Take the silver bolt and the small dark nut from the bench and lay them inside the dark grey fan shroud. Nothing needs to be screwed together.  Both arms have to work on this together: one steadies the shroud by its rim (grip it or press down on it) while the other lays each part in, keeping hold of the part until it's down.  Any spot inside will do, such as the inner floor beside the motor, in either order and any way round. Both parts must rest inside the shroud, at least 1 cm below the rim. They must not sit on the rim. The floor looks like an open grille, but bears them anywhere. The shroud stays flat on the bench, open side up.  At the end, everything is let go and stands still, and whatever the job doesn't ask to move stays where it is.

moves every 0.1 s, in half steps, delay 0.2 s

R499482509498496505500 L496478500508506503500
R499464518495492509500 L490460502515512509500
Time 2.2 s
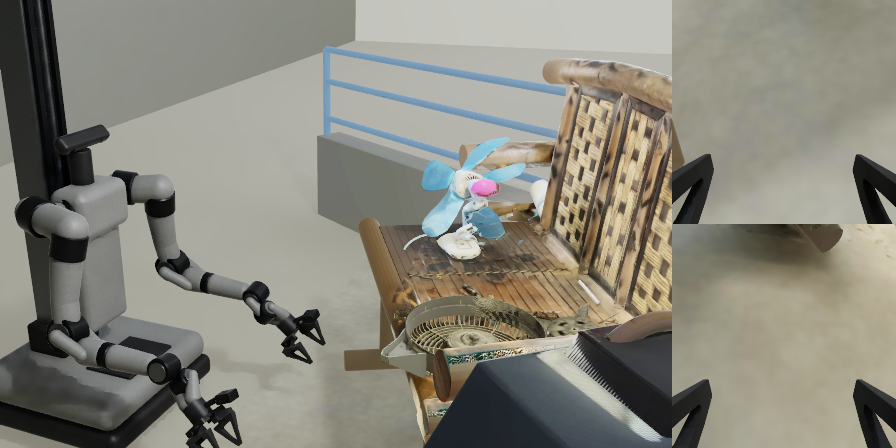C520 R440785629566564461465479409089e333734681 L487792756571568482461517410090e377735793

R503432533491484515493 L486422504525524513492
R501418539489482520493 L483402507531530517492
R502390547486476523489 L478378515538540519487
R506374556485470528493 L472364522541548522492
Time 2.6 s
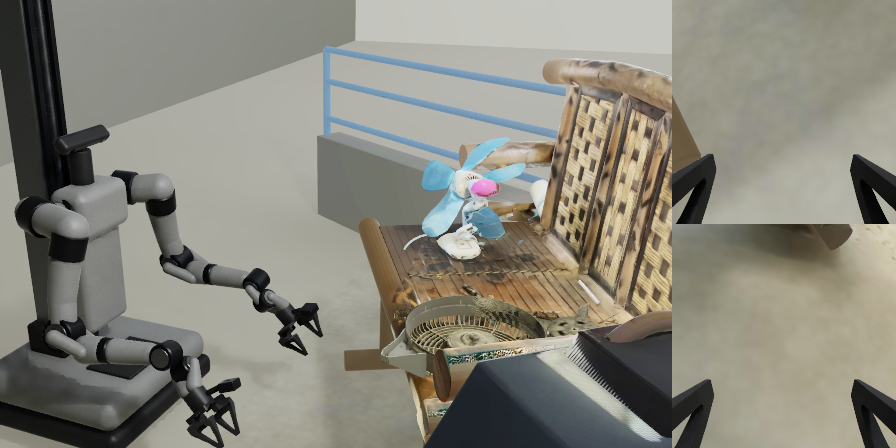C520 R438776636561570463476472407082e332732676 L483779756561578484446525419081e383728801

R504368563484464530488 L470360532541554522487
R504366561484464528493 L474360541539554521492
R503366564486462530488 L468366552537556521487
R504368568486460530492 L465366558536558520492
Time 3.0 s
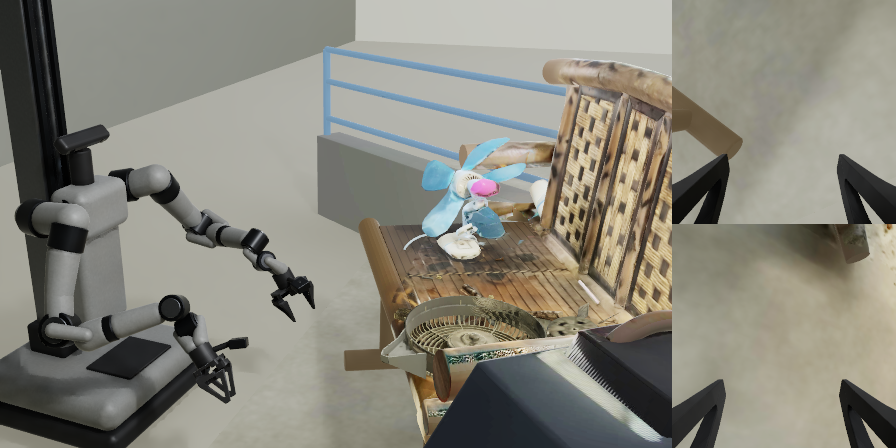C520 R438754650552580469505461408068e337718664 L475754758541590487417531454064e395702817

R506366567487458527487 L466368564530560516486
R504366557485460528492 L467370566525562513492
R502372551484460530487 L462384574523562514487
R503370566491456530492 L452400578521562515492
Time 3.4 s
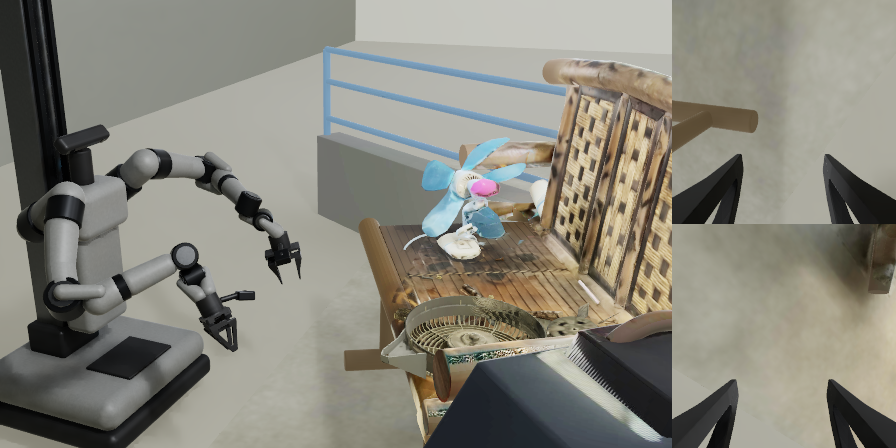C520 R438732667540589479542462418051e347687653 L466730768522597492402522500046e395665829

R509366574494450526486 L444412588519564514487
R512364582495448524491e506290582 L438416595517566515492
R513370594497444523494 L439420603514564512500
R511374599501442523500 L440426607511562511500
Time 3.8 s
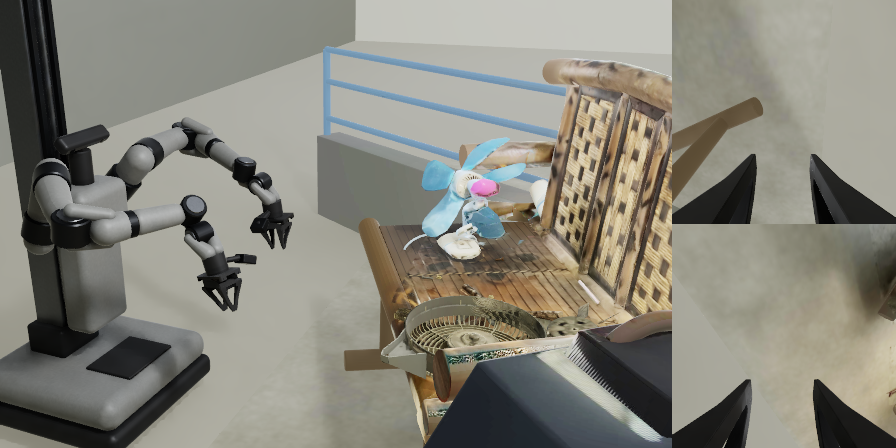C520 R436712683523596487575474439033e353648659 L454713782509600497414509549029e380642836

R506392599504440524500 L439440620508560510500
R500410593506442526500 L436446622505562507500
R499432581507452521500 L440462611504554505500
R499444570507460517500 L452470598503546501500
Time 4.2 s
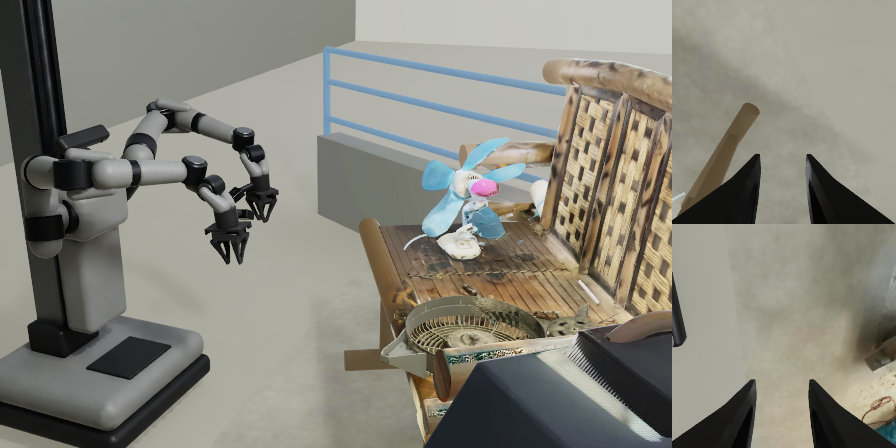C520 R436691702508600497597492476033e353628672 L441700802501600499447501585029e364629837

R503458553506470510500 L464482569500532500500
R501470539506478508500 L474490552500522500500
R499484520504490505500 L487494527500510500500
R501490508 L496498512
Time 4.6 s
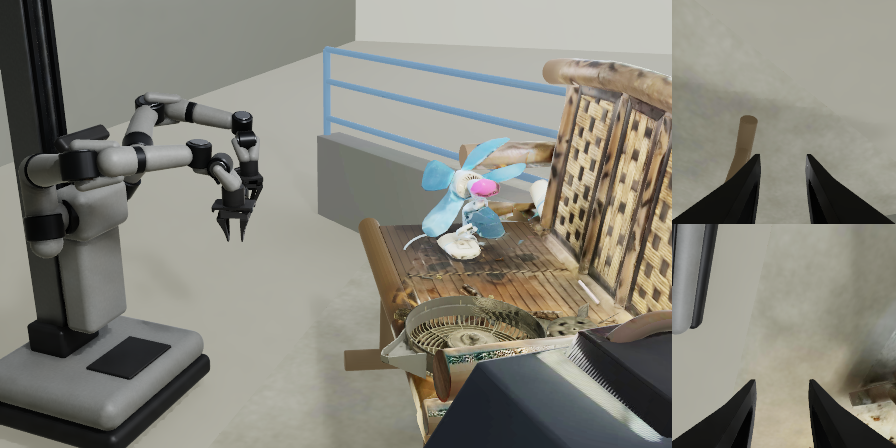C520 R436684713498600502600502498033e355625676 L433696817500600500471500596029e358626836

R501496502
R501496502
R503496501
R503494501
R501494502
R501494502
R501496502
R501496502
R501496502
R501496502
R501494502
R501494502 B505499498
B510499497
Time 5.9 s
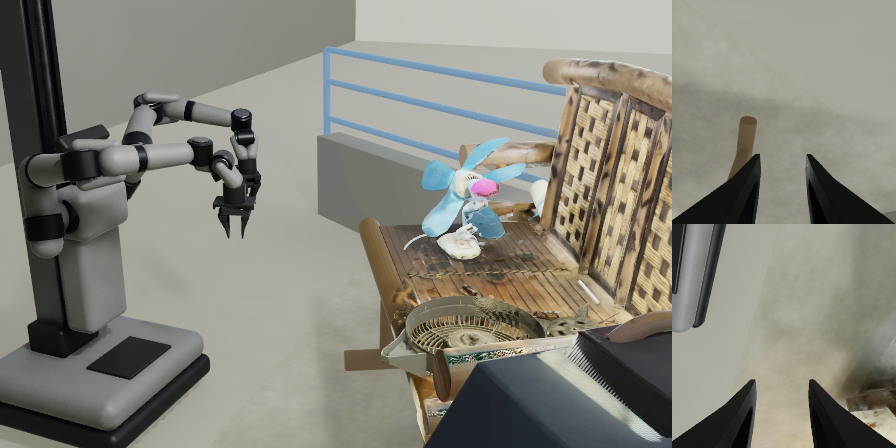C520 R436683714498600503600502499033e356625677 L433695818501600500471500596029e358625835

B515499497
B518499496
B519499495
B519498495
